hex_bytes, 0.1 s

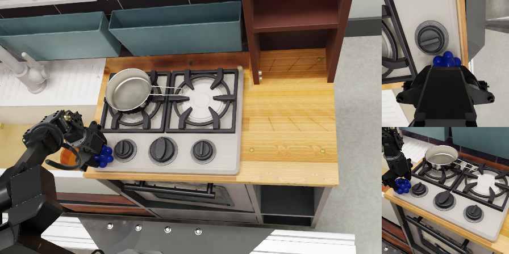R -348 690 275, 0 100 2, -25 2 -97, 41. Camera 717, -20 89 40, 98 22 0

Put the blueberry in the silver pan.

8187E87737FA807795FFF
